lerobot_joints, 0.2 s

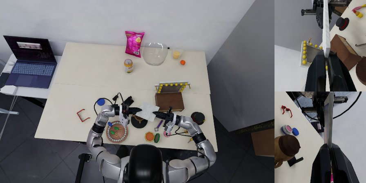R joints -38 -67 34 -5 21 -45 27, 268 -46 241, 20 98 0, 49 -10 87, 3. L joints -40 46 -8 -6 -17 -25 -66, 277 34 245, 11 -98 -17, -49 10 -87, 3. Camera 56 42 1001, 40 2 -92, 7 -100 1
{"right_j1.pos": -38.5, "right_j2.pos": -67.2, "right_j3.pos": 33.9, "right_j4.pos": -4.8, "right_j5.pos": 21.3, "right_j6.pos": -44.9, "right_j7.pos": 27.2, "right_grip.pos": 4, "left_j1.pos": -39.7, "left_j2.pos": 45.7, "left_j3.pos": -7.6, "left_j4.pos": -6.3, "left_j5.pos": -17.0, "left_j6.pos": -24.6, "left_j7.pos": -66.0, "left_grip.pos": 4}

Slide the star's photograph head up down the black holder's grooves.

{"right_j1.pos": -38.5, "right_j2.pos": -67.2, "right_j3.pos": 33.9, "right_j4.pos": -4.8, "right_j5.pos": 21.3, "right_j6.pos": -44.9, "right_j7.pos": 27.3, "right_grip.pos": 0, "left_j1.pos": -39.4, "left_j2.pos": 45.7, "left_j3.pos": -7.5, "left_j4.pos": -6.5, "left_j5.pos": -16.9, "left_j6.pos": -24.6, "left_j7.pos": -65.8, "left_grip.pos": 0}
